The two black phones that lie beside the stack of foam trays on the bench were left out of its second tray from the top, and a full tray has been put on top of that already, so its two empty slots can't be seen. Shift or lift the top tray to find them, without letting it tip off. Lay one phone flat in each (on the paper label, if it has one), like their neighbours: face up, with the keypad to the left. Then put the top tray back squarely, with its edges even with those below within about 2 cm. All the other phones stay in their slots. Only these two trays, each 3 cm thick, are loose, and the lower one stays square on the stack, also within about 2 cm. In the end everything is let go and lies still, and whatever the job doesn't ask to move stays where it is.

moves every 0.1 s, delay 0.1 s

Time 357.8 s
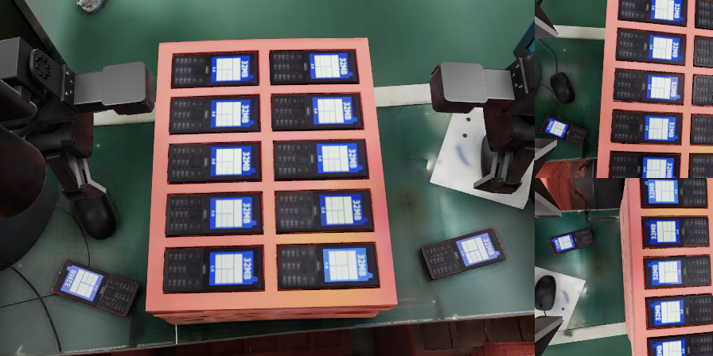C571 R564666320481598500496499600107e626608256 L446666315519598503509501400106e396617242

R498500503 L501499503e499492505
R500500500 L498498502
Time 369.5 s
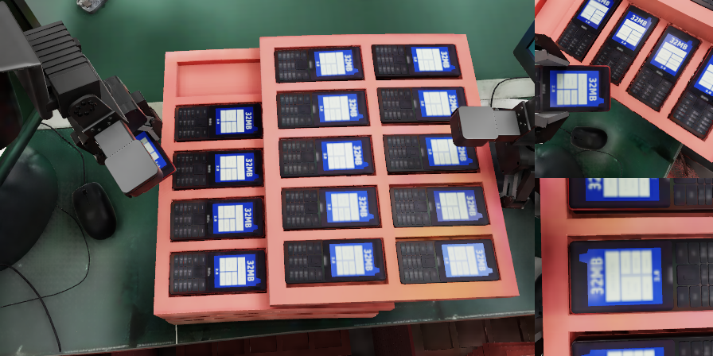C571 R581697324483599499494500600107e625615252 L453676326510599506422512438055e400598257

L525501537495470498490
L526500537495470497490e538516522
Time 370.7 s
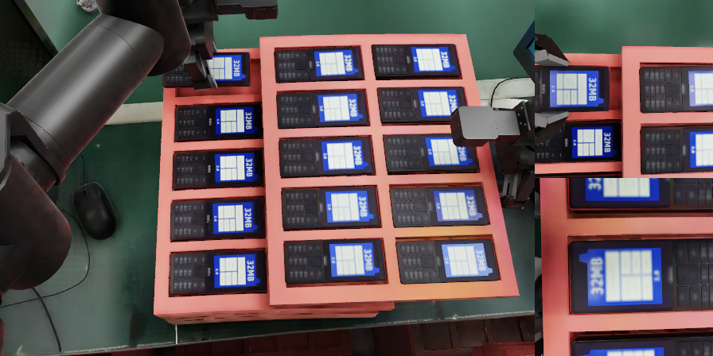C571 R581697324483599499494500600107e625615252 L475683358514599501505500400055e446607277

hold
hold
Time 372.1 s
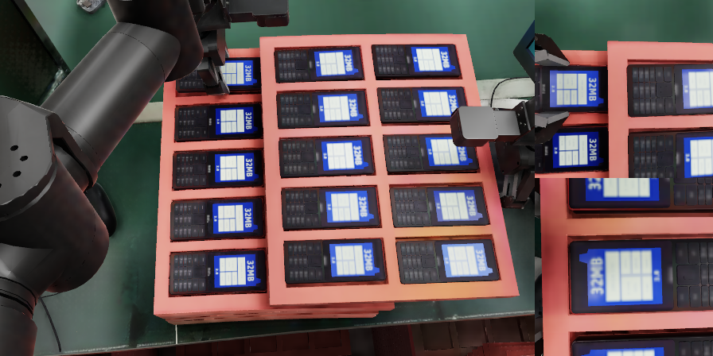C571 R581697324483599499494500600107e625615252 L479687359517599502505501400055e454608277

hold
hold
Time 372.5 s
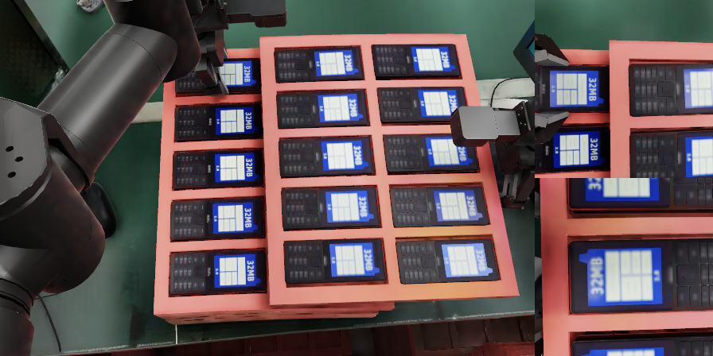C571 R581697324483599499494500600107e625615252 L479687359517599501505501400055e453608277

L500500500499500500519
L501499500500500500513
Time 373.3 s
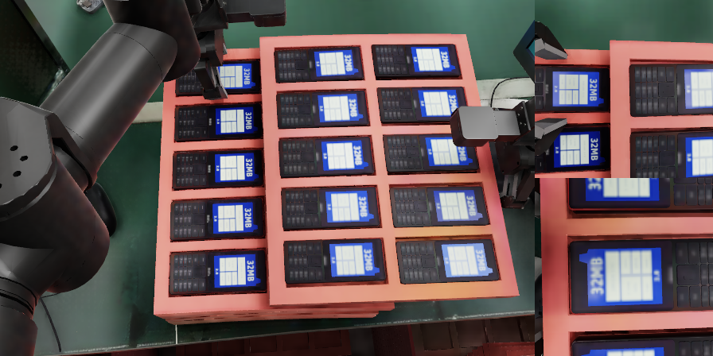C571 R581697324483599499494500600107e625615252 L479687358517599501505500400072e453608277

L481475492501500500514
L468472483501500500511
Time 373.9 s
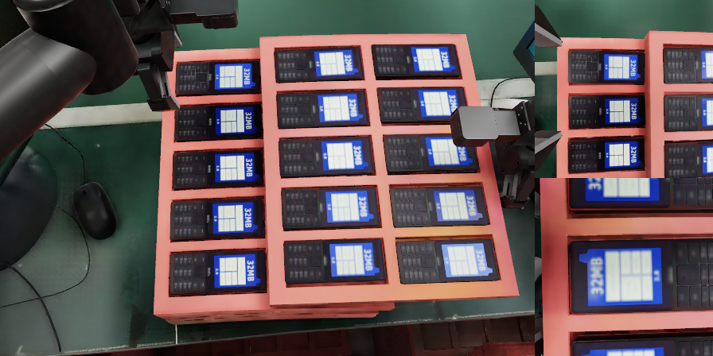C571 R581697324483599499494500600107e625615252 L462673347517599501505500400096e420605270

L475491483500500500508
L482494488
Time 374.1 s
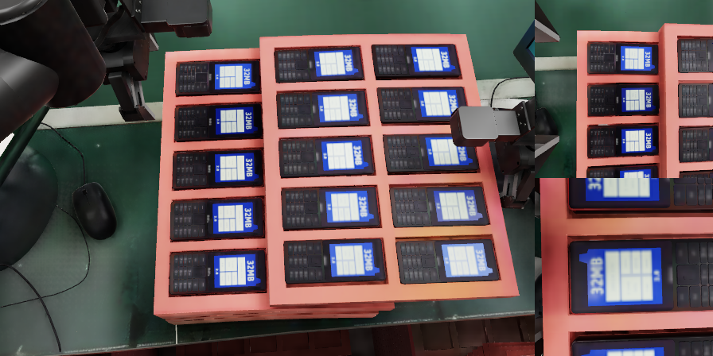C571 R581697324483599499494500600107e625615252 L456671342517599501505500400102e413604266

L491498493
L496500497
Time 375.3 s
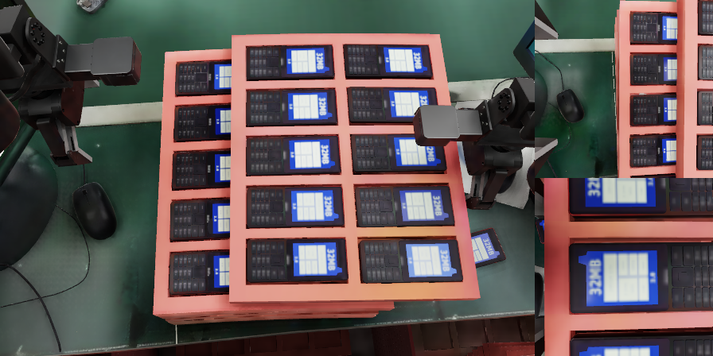C571 R567695323484599499496500600107e620619255 L435673326517598501504500400105e394602249

R457487499 L450515463
R457490499 L461527471e484504467
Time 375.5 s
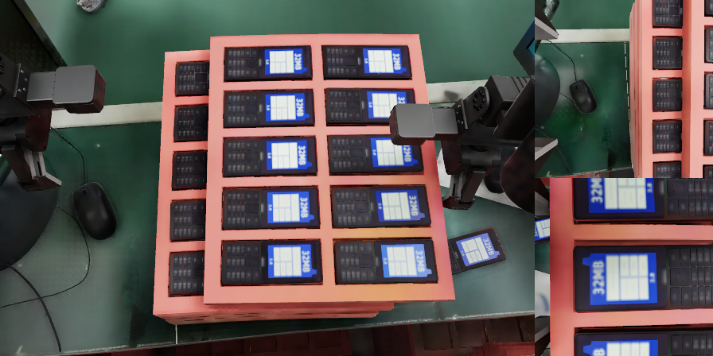C571 R557692322484599499496500600107e616622259 L423676316518598501504501400105e388601238

R457494499 L472537480e493511479
R456497499 L486544487
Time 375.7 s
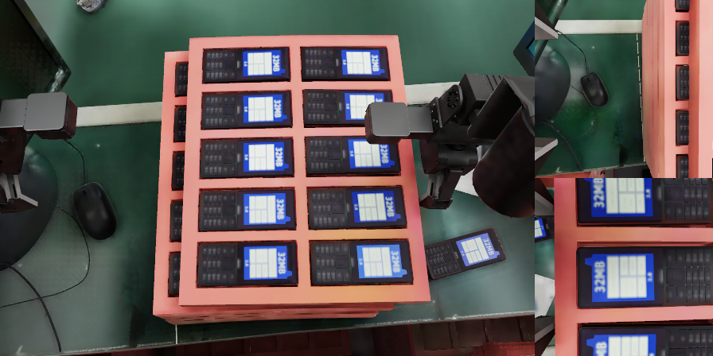C571 R551691321484599499496500600107e613623261 L419680313517598502505501400105e386602234

R455498498 L492544493
R456498498 L498534497
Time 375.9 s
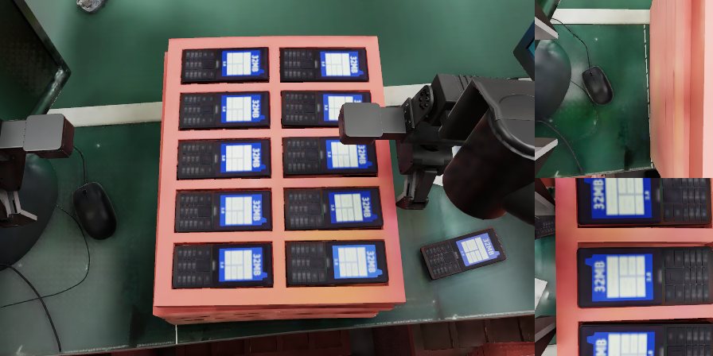C571 R543691321484599500496500600107e608625264 L416689312517598502505501400105e386605233

R457499498 L500524498
R456500497 L500512500
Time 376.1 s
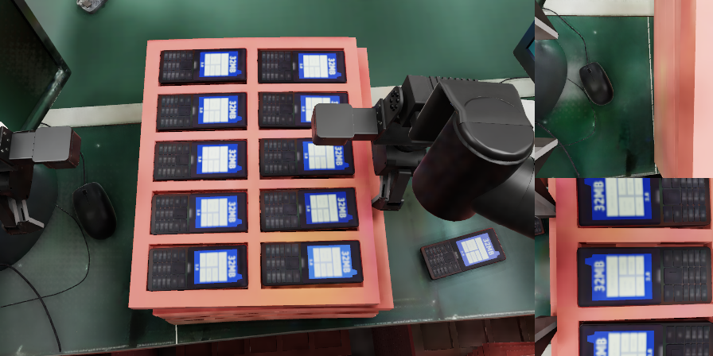C571 R534691320484599500496500600107e602627267 L416695311517598501505500400105e387607234

R456499497 L500505499
R456499498
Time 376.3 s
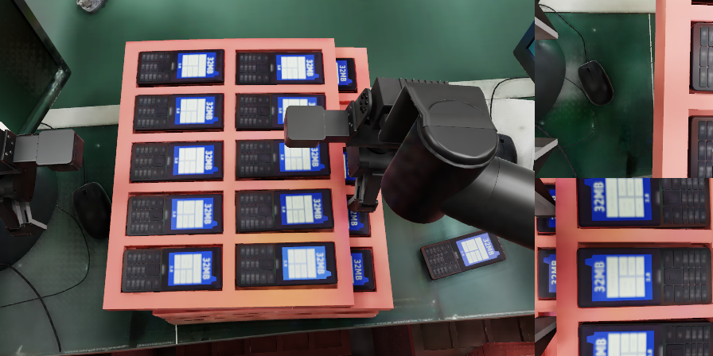C571 R526691319483599499496500600107e595629269 L416697311517598501505500400105e388608234

R456499498
R460499498
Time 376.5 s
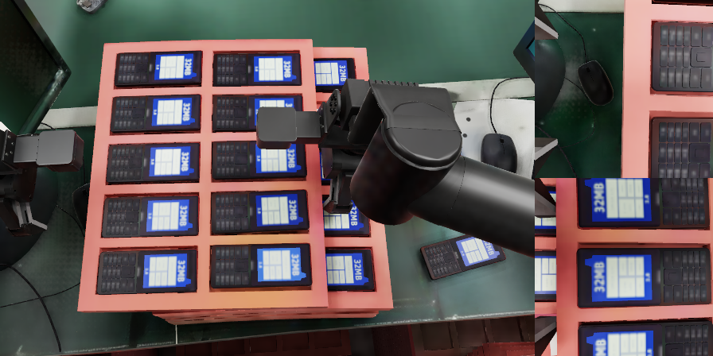C571 R517691319483599499495500600107e589629272 L416697311517598501505500400105e388608234

R462499498
R471499499
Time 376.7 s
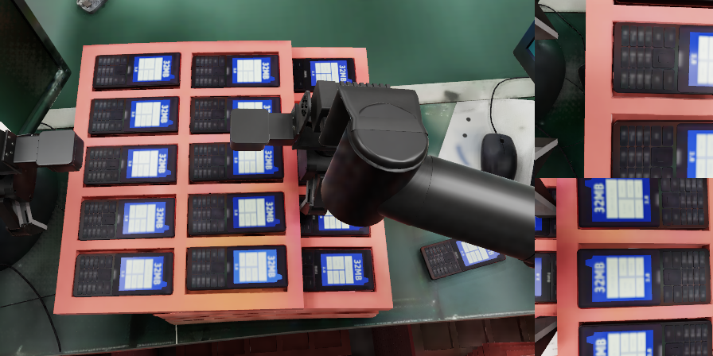C571 R510691318483599499495500600107e582630274 L416697311517598501505500400105e388608234

R478499499
R484500500
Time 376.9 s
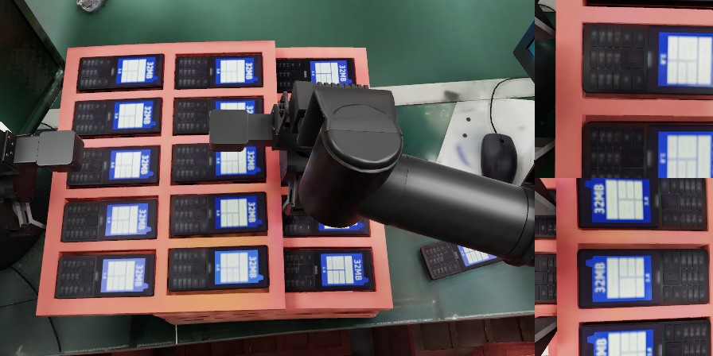C571 R505691318483599499495500600107e578630275 L416697311517598501505500400105e388608234

R484500500
R490499500
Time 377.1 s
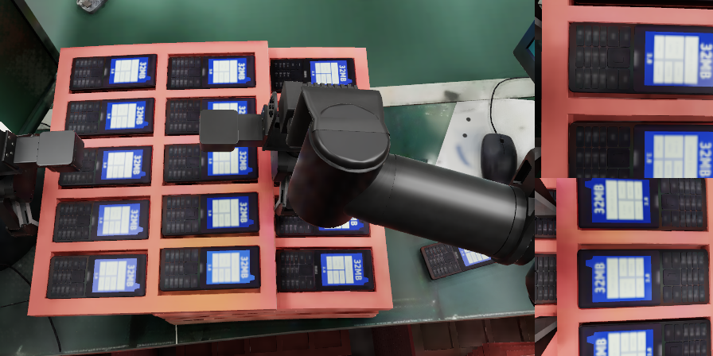C571 R502691318483599499495500600107e575630275 L416697311517599501505500400105e388608234

R494499499
R501499499 L503499500
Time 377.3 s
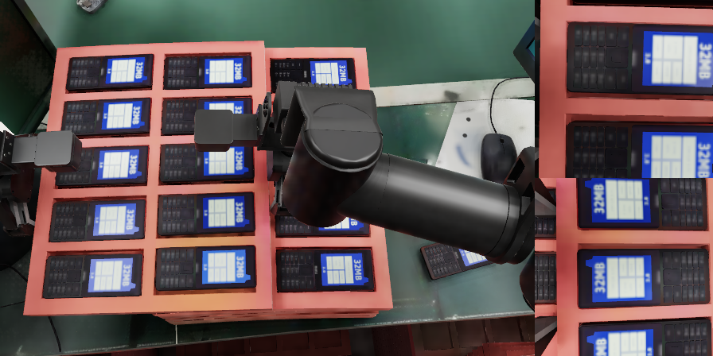C571 R501691318484599499495500600107e574630275 L415697311516599501505500400106e388608234

R506499500 L503499500
R505500500 L503499500
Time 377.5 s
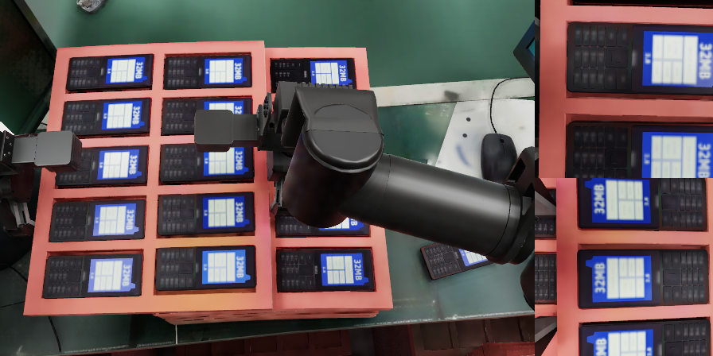C571 R501690317483599499494500600107e574630275 L415697311517599501505500400106e388608234

R504501501 L502499501
R503501501
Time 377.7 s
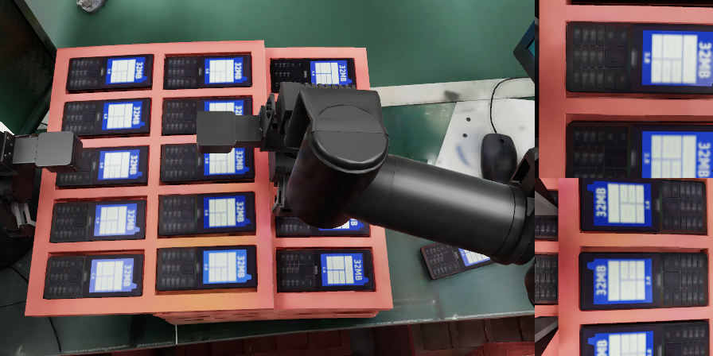C571 R502690317483598499494500600107e575630275 L415697311517599501505500400106e388608234

R503501501
R502501501
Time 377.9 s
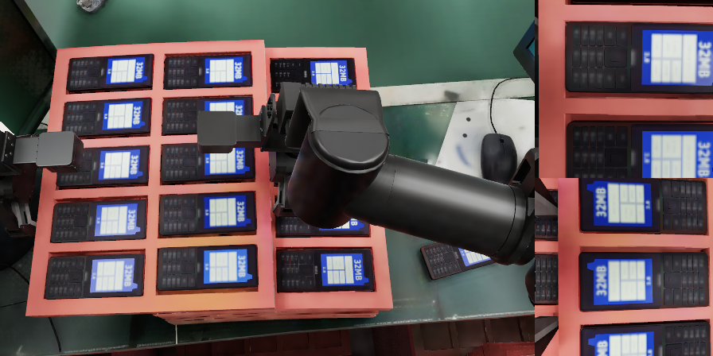C571 R502690317483599499494500600107e575630275 L416697311517599501505500400106e388608234

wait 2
R509500500
R518499500
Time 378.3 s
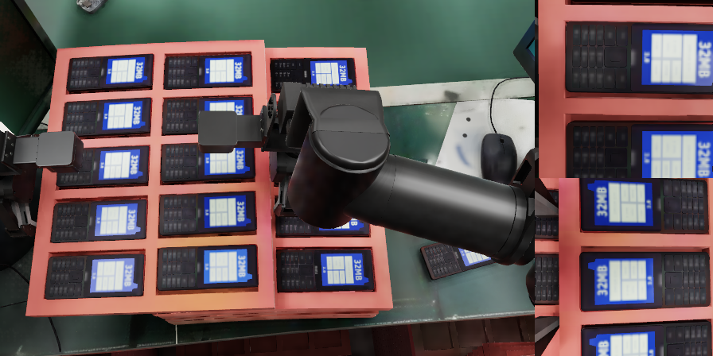C571 R503690317483599499494500600107e576630275 L416697311517599501505500400106e388608234

R524486498 L501500500
R524473496
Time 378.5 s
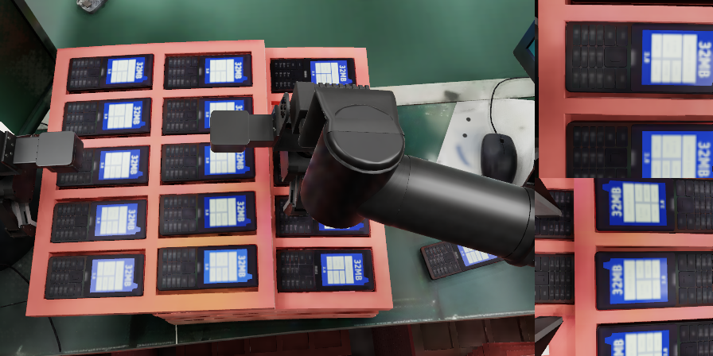C571 R507690317483599499494500600107e580629274 L416697311517599501505500400106e388608234

R534464494500499500500 L502500500
R544462491501498500500 L502500500
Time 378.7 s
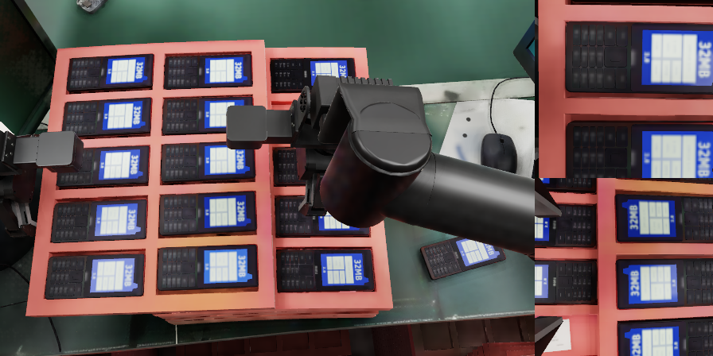C571 R513684316483599498494501600107e586627275 L416697311517599501505500400106e388608234

R554476488501497500494 L502500500
R559490484501496500494 L502500500
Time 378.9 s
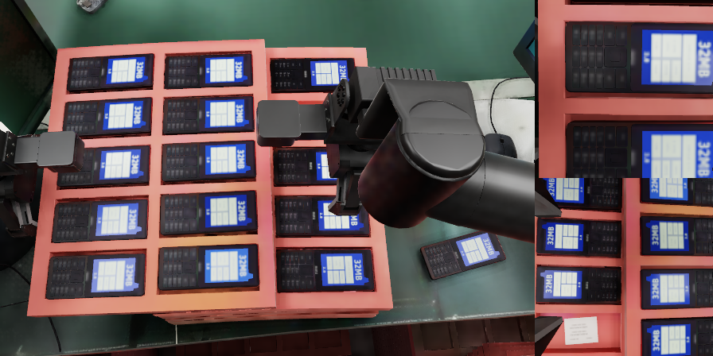C571 R525675314483598499491500600106e600622272 L416697311517599501505500400106e388608234

R563500480500497500492
R562502480500497500495
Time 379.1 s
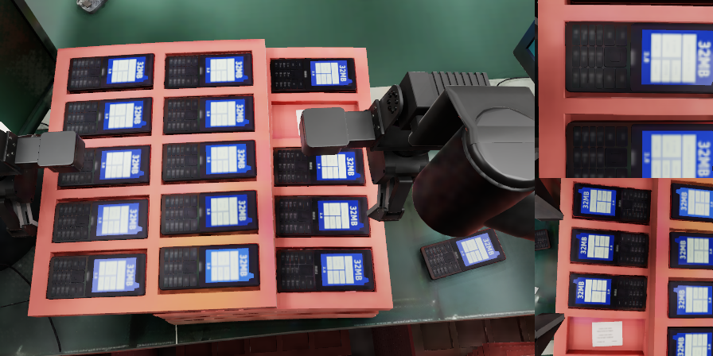C571 R535675311483598498489500599102e608620267 L416697311517599501505500400106e388608234

R562503480499497500493
R563502480499497500495
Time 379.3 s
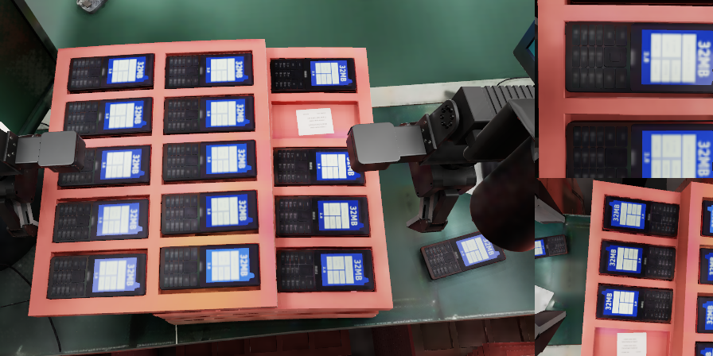C571 R547675307482598498486500599098e619617258 L416697311517599501505500400106e388608234

R563505481500497499492
R563508481500497499494
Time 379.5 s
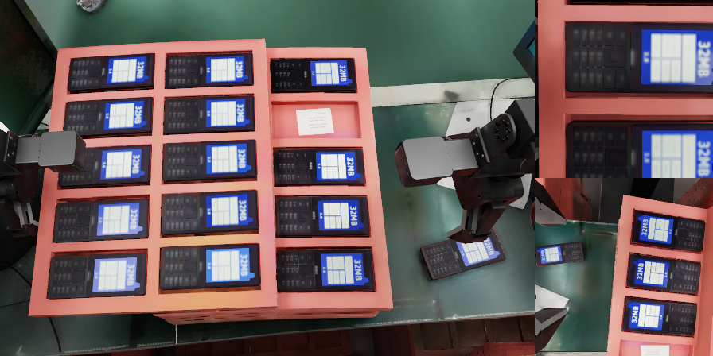C571 R560676304482598497483500599094e629612249 L416697311517599501505500400106e388608234

R555525482499496499493
R549539485499496498500
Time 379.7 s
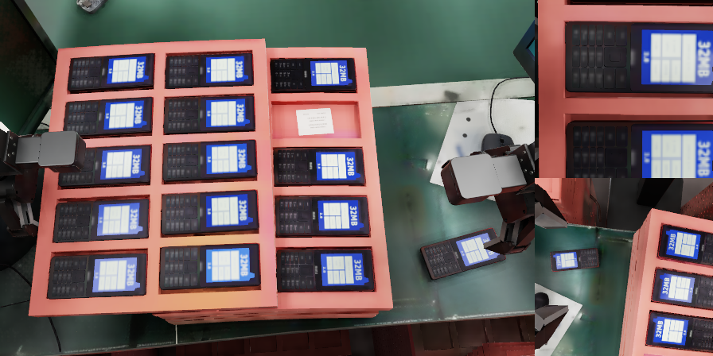C571 R572678301482598497479499598089e635605241 L416697311517599501505500400106e388608234

R529554487498497499500
R515561492498497499500
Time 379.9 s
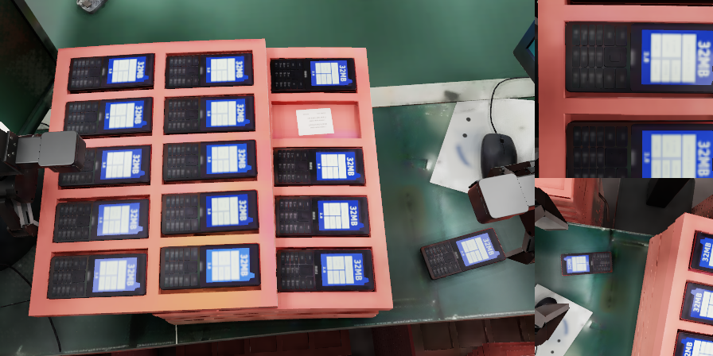C571 R580687300483599497476498597087e637602238 L416697311517599501505500400106e388608234

R502557493498497500500
R499549495499498501500
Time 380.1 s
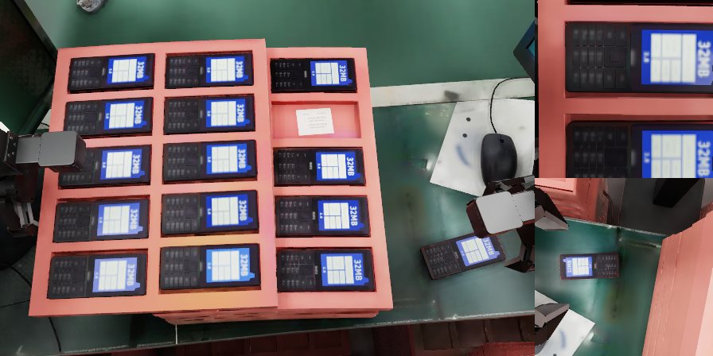C571 R583699299484599496474499596087e636607237 L416697311517599501505500400106e388608234

R497535497
R498525497499499500500
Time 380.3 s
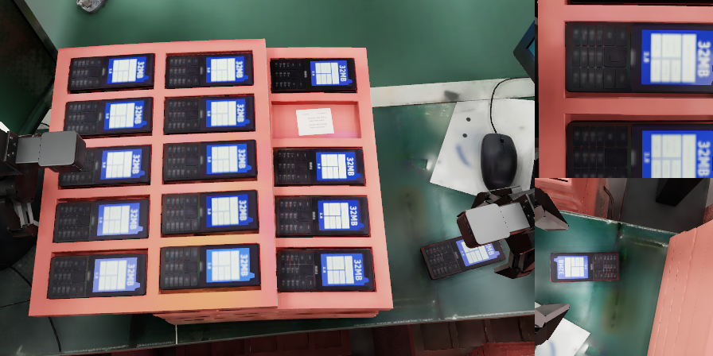C571 R583709298483599496472500596087e633613238 L416697311517599501505500400106e388608234

R498512499
R498505499
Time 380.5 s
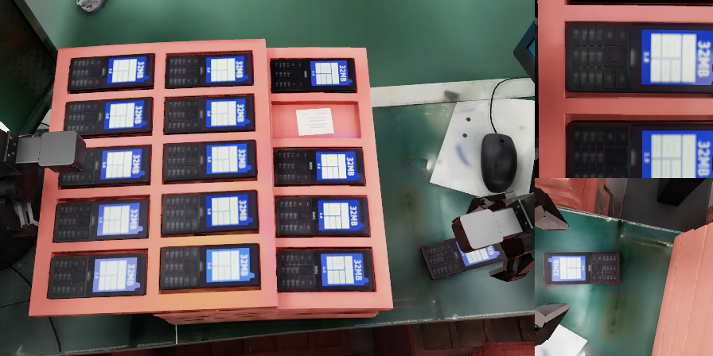C571 R583711298484599495472500596087e633614238 L416697311517599501505500400106e388608234

hold
R498501500
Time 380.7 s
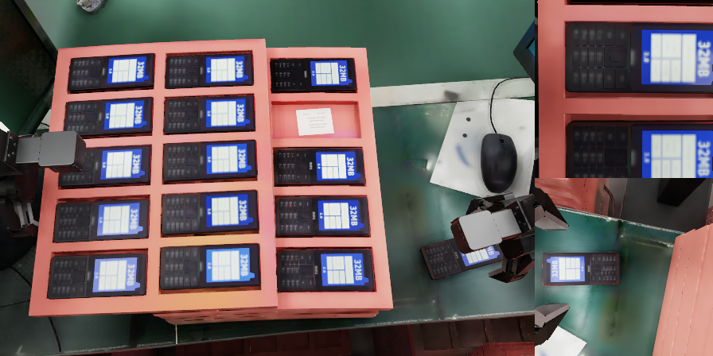C571 R583712298484599495472500596087e632615238 L416697311517599501505500400106e388608234

R498501500
R498501500
hold
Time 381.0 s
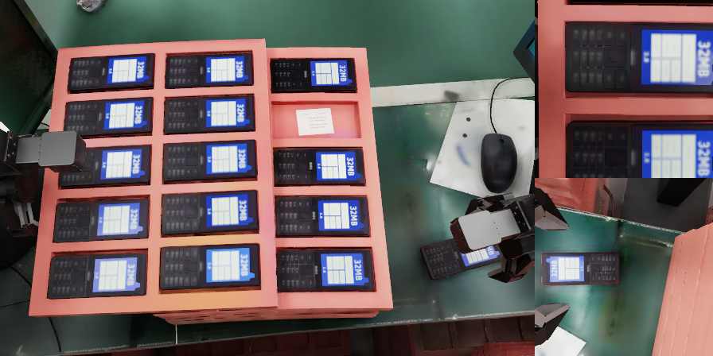C571 R583712298484599495472500596087e632615238 L416697311517599501505500400106e388608234

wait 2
R500512500
R500523500
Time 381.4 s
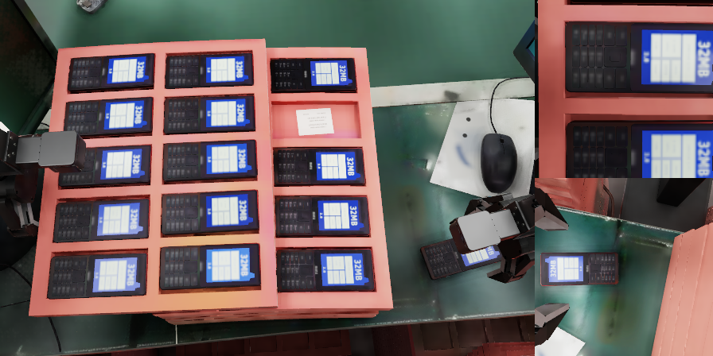C571 R582713298484599496471500596087e632616238 L416697311517599501505500400106e388608234

R499530499499501500494
R499532499499501500494
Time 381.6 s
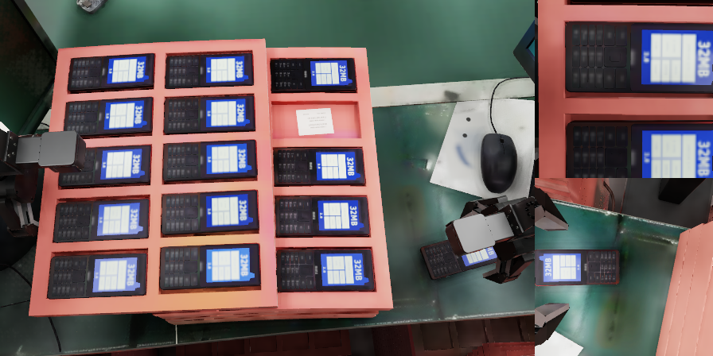C571 R583718299484599496472499596086e630619239 L416697311517599501505500400106e388608234

R499528499
R500522498
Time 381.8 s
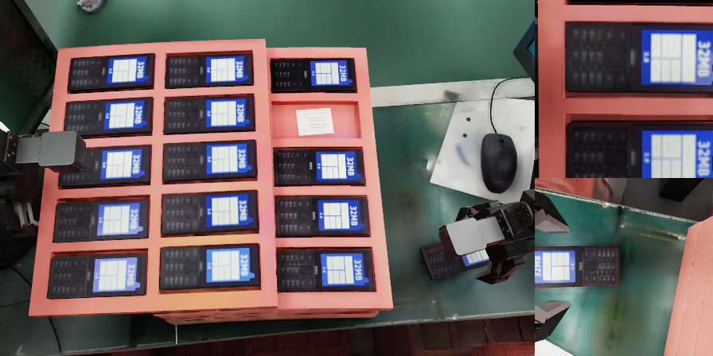C571 R582724299484599496472500596082e628622239 L416697311517599501505500400106e388608234

R500511499500500500463
R500503499500500500463
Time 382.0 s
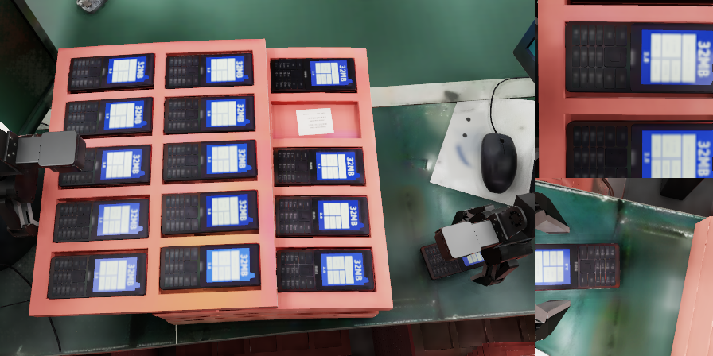C571 R582728298484599495472500596070e626624240 L416697311517599501505500400106e388608234

R500500500500500500475
R500501499499500500490
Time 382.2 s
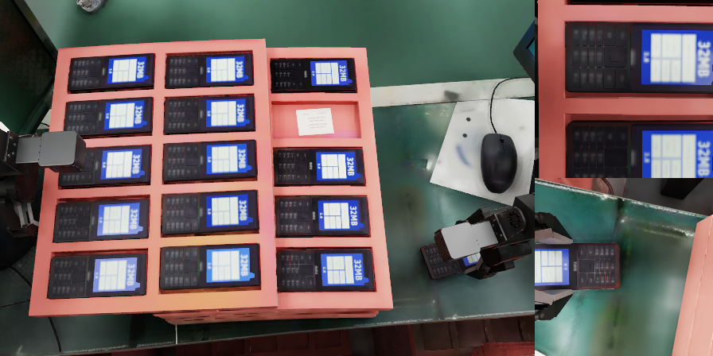C571 R582728299484599496472499596055e626625240 L416697311517599501505500400106e388608234

R500500499499500500490
R500500499500500500490
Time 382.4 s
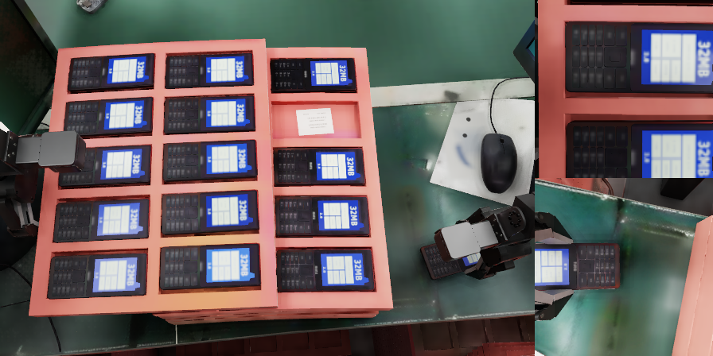C571 R582728299484599495472500596055e626625240 L416697311517599501505500400106e388608234

R500490499
R501479499
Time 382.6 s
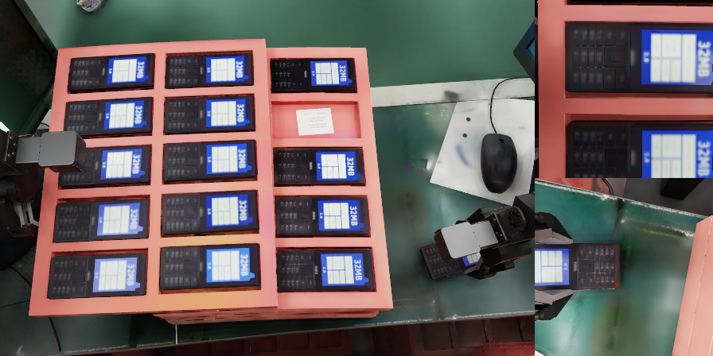C571 R582728298484599495472500596055e626624239 L416697311517599501505500400106e388608234

R502458502500501500490
R502443503500502500490
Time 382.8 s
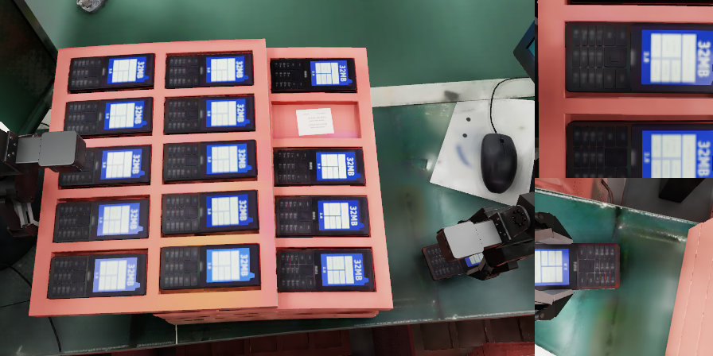C571 R582723297483598494472501596055e628621239 L416697311517599501505500400106e388608234

R501435504501503500490
R501432503502503500490
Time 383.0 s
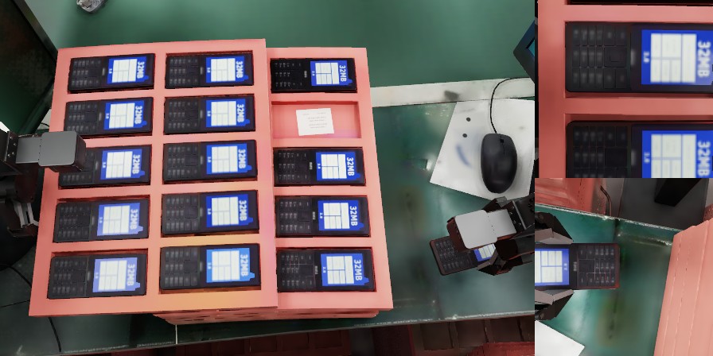C571 R582710298483598494474501597055e632615237 L416697311517599501505500400106e388608234

R497432505502503500490
R494433508501504499490
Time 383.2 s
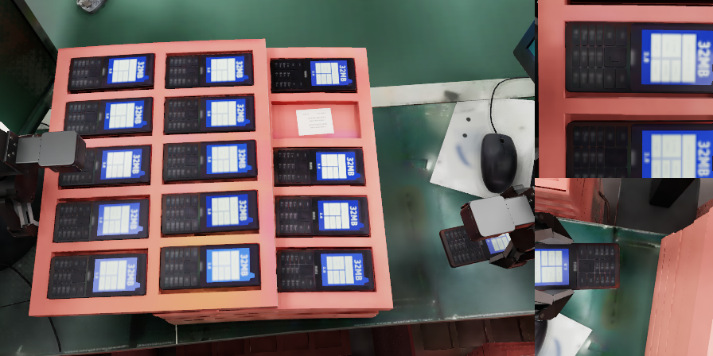C571 R582697298483598495477501597055e635608236 L416697311517599501505500400106e388608234

R477444521501504499490
R463455534502504500490
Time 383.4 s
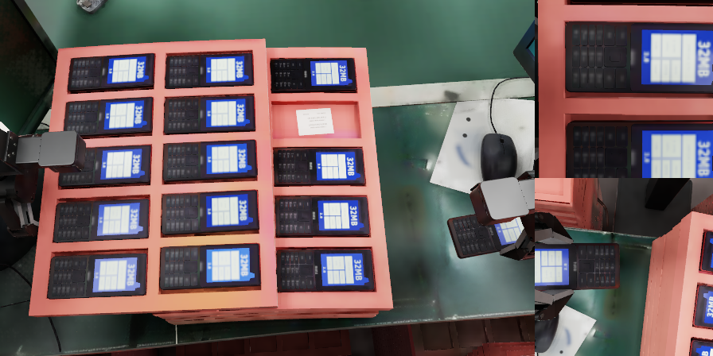C571 R580685299484599495481502598055e636605237 L416697311517599501505500400106e388608234

R447474541503503502490
R444489544502503501490
